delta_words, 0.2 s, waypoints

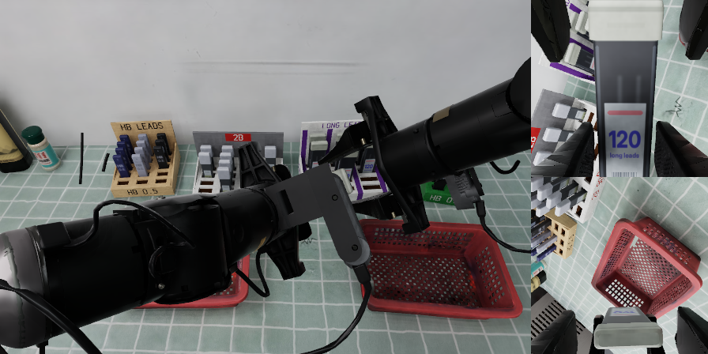R 84 314 285, -61 73 31, 33 58 -74, 52. L 29 338 279, 39 62 68, 33 60 -73, 30. Camera 553, -1 73 68, 100 2 0

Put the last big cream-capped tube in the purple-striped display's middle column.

R near 1 tipaway 0 close 39 L tipaway 0 close 19
